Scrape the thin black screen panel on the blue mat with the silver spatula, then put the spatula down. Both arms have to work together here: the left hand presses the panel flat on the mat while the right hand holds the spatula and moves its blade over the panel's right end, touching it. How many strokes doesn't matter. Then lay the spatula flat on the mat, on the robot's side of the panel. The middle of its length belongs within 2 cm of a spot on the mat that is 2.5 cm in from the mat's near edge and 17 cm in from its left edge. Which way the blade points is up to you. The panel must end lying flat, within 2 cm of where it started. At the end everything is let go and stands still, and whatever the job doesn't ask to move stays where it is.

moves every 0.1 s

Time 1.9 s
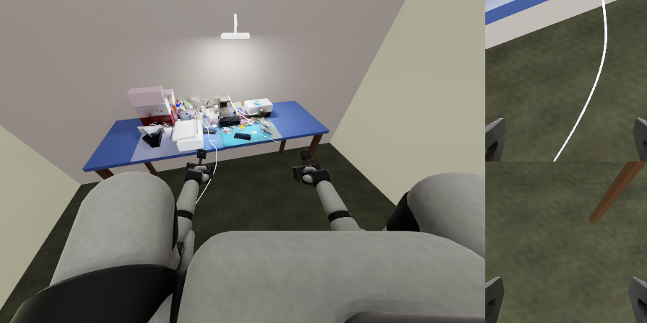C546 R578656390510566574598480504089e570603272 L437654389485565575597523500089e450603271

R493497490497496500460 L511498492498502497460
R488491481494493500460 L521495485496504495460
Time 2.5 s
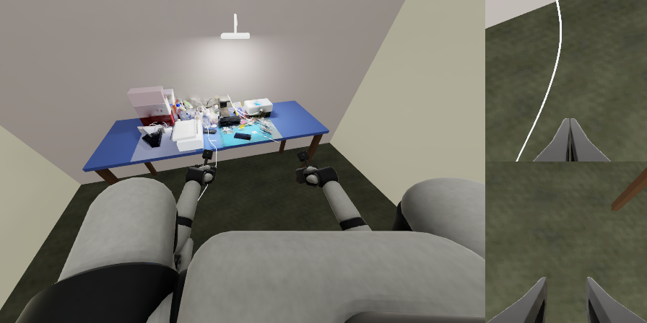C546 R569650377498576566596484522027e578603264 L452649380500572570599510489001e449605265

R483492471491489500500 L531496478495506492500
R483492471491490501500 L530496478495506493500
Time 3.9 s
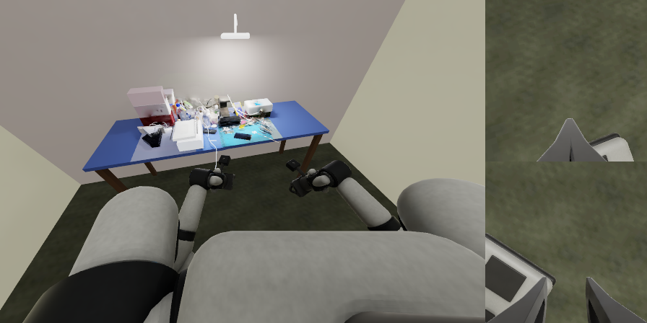C546 R551641348477590536583499556027e595593260 L480644360531579553594483470000e450607256

R498496495499497500500 L508499494498501498500
R499496495498498499500 L508498495e496499500
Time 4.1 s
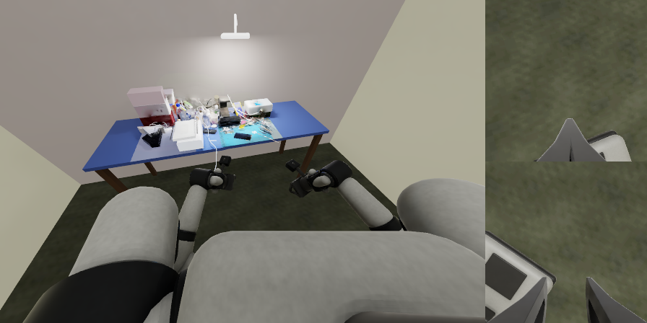C546 R551641347476591535582499557027e596592261 L482644359533579552593481470000e451607256

R498496494498498499500e510489506 L508498495499501498500e495498500
R496496495e511487506 L503499497
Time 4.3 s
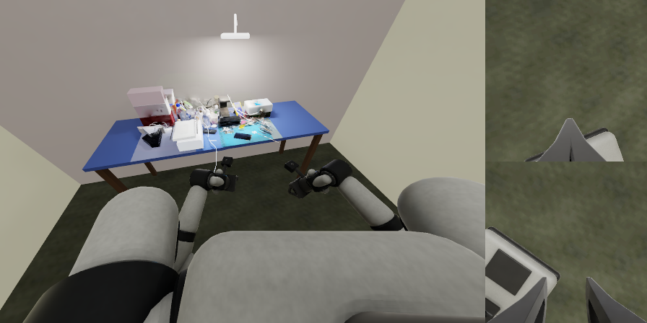C546 R549640345475591532581501559027e597591261 L484644357535579550593478469000e450607256

R502497501
R504499503 L500498501
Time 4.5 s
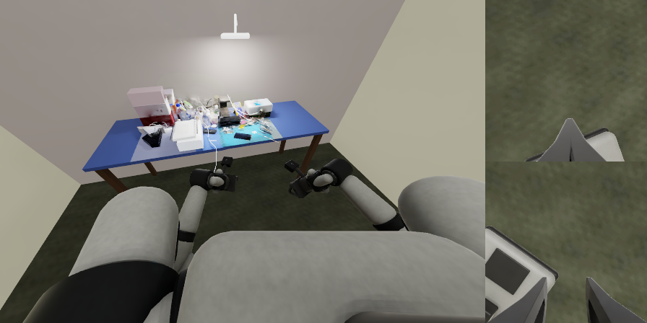C546 R549640345476591533581500559027e598590262 L484644357535579550593479469000e450607256

R502499501 L499498501
R501499501 L499498501
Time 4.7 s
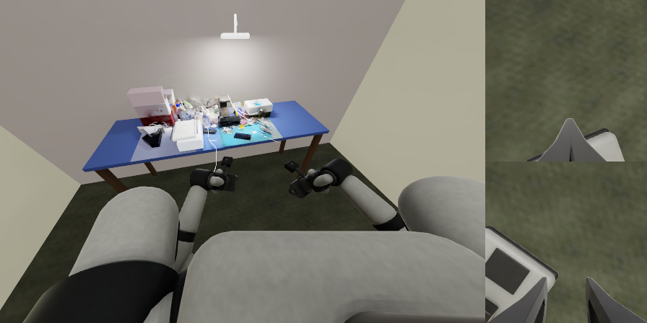C546 R549640345476592533581500559027e598590262 L484643357535579550593479469000e450607256

R501499501
R501498501
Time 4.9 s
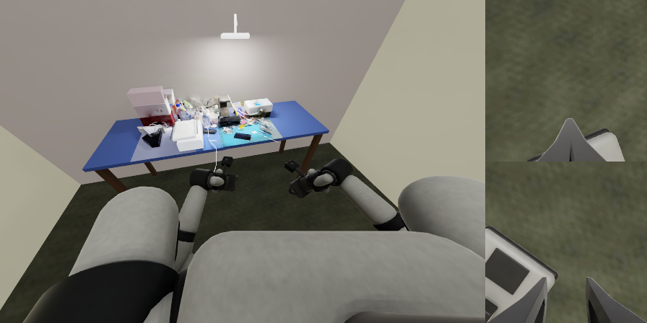C546 R549640345476591533581500559027e598590262 L484643357535579551593479469000e450607256

hold
hold
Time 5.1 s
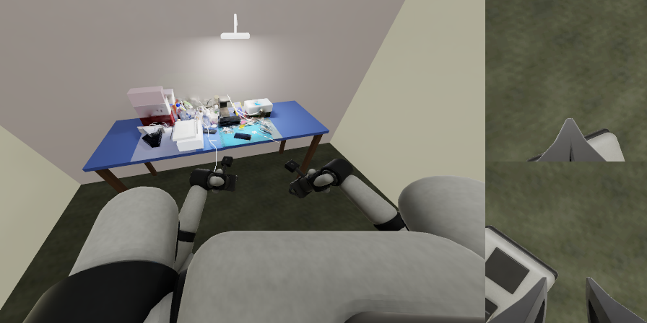C546 R550640345476592532581500559027e598589262 L484643357535579551593479469000e450607256

B505499502
B510497503
B514496504
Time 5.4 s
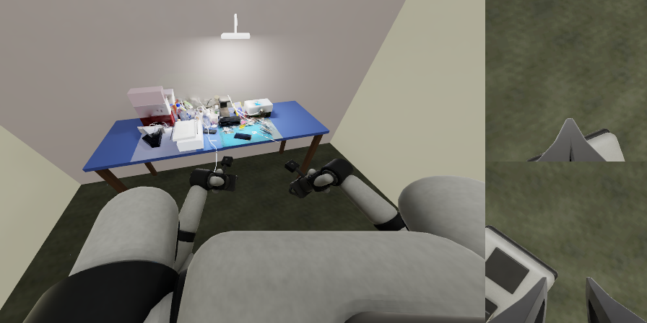C546 R550640345476592532581500559027e598589262 L484643357535579551593479469000e450607256

B517494504
B518494504
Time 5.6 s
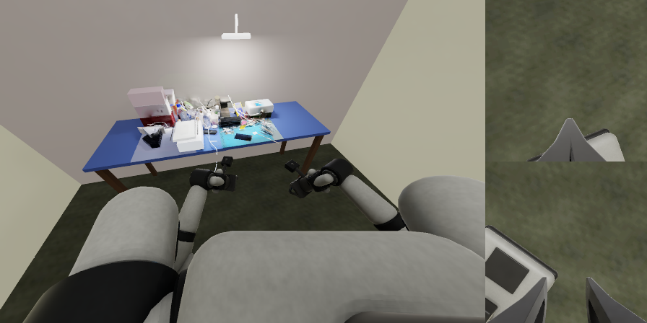C546 R550640345476592532581500559027e598589262 L484643357535579551593479469000e450607256

B518493505
B518493504
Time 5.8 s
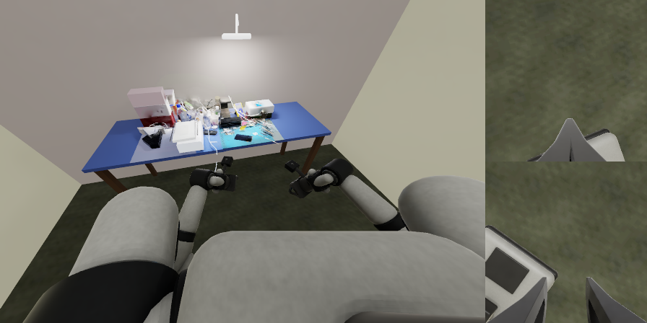C546 R550640345476592532581500559027e598589262 L484643357535579551593479469000e450607256

B518493504
B518493505
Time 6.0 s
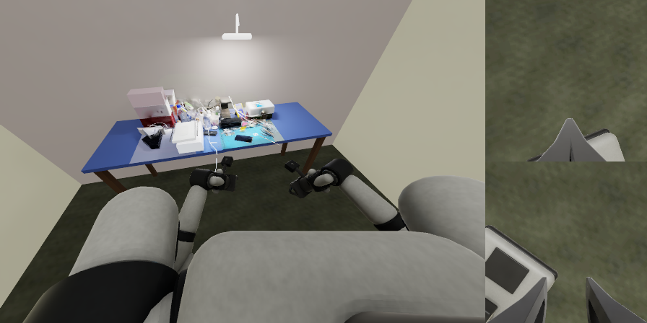C546 R550640345476592532581500559027e598589262 L484643357535579551593479469000e450607256

B518494505
B518494504
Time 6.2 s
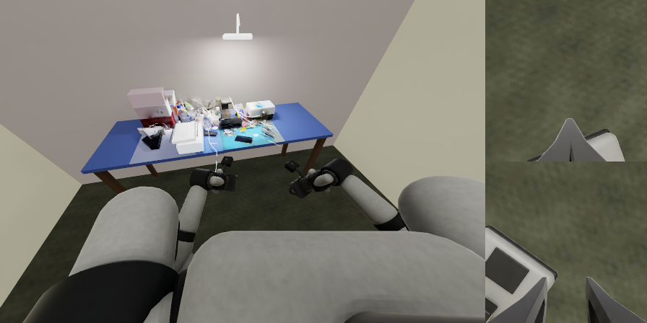C546 R550640345476592532581500559027e598589262 L484643357535579551593479469000e450607256

B518494504
B518493504
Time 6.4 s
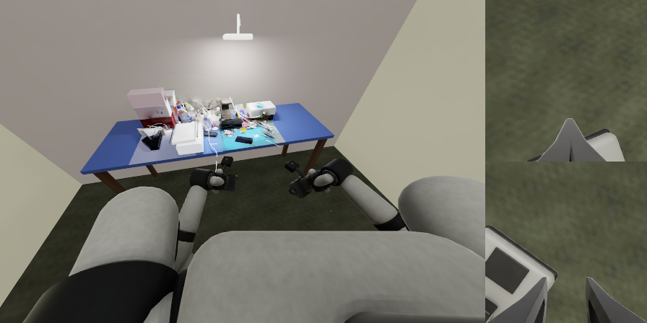C546 R550640345476592532581500559027e599589262 L484643357535579551593479469000e450607256

B518493505
B518493505
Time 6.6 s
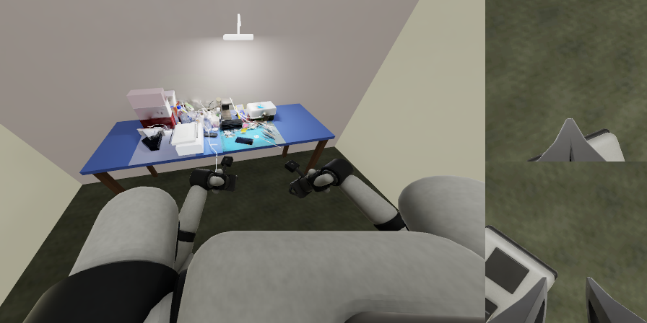C546 R550640345476592532581500559027e598589262 L484643357535579551593479469000e450607256

B518493504
B518493504
